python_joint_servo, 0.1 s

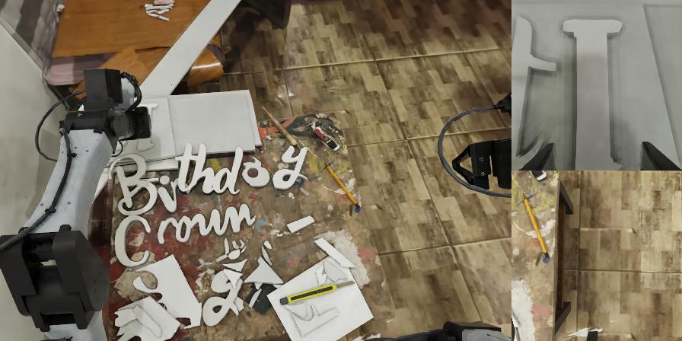R joints -12 77 99 -84 -7 -11, 277 -352 312, 48 1 -88, 0 -100 -1, 98. L joints -6 131 116 -40 -1 -2, 582 252 119, 58 -4 -82, -7 -100 0, 42. Camera 91 54 800, 43 -7 -90, -17 -99 0
right.servo_j([-0.218, 1.349, 1.723, -1.460, -0.118, -0.188])
right.gripper.move(0.098)
left.servo_j([-0.111, 2.283, 2.023, -0.693, -0.022, -0.029])
left.gripper.move(0.042)

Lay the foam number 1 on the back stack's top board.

left.servo_j([-0.112, 2.222, 2.003, -0.704, -0.019, -0.032])
left.gripper.move(0.043)
